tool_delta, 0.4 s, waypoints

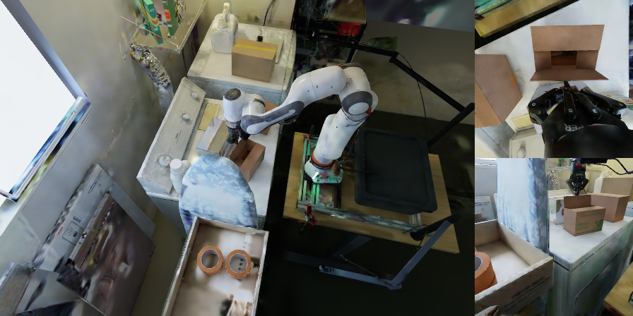R -15 1088 759, 2 100 0, -54 2 -84, 0. Camera 1257, -1 85 52, 100 1 0

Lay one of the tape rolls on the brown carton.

R558504536496498496500
